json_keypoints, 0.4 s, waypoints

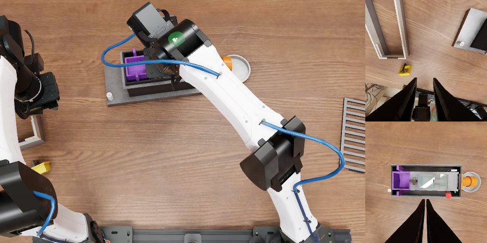R 409 67 180, 36 8 -93, 16 -99 -3, 4. L 294 338 181, -3 -2 -100, 34 -94 1, 31. Camera 28 35 895, 31 -1 -95, 0 -100 1
{"right": {"points": [364.8, 57.1, 291.2, 406.6, 79.1, 180.2, 410.4, 55.2, 179.6]}, "left": {"points": [296.9, 340.0, 301.4, 302.2, 314.0, 181.6, 285.1, 362.1, 181.3]}}

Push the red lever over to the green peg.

{"right": {"points": [366.1, 57.1, 283.2, 406.6, 77.1, 171.4, 410.2, 53.7, 171.0]}, "left": {"points": [277.4, 387.9, 281.5, 268.5, 353.6, 164.1, 250.4, 401.0, 162.6]}}
